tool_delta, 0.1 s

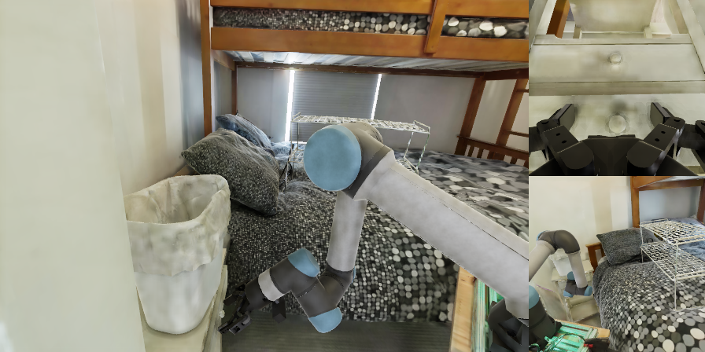R -92 611 545, -75 66 0, -1 0 -100, 85. Camera 475, 1 33 94, 100 -3 0

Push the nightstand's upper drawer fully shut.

R498502508500499500501
